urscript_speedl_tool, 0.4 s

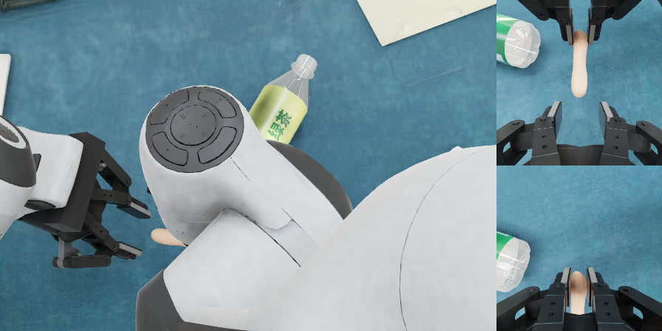R -38 766 186, 0 100 -1, -17 -1 -99, 16. L -134 774 204, 56 82 -11, -19 0 -98, 38. Camera 838, 0 94 34, 100 0 0

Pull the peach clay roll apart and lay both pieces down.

speedl(in_tool([0.000, 0.000, 0.000, 0.00, 0.00, 0.00]), a=5) # right
rq_move(255) # right
speedl(in_tool([0.032, -0.002, 0.025, 0.00, 0.01, 0.03]), a=5) # left
rq_move(140) # left
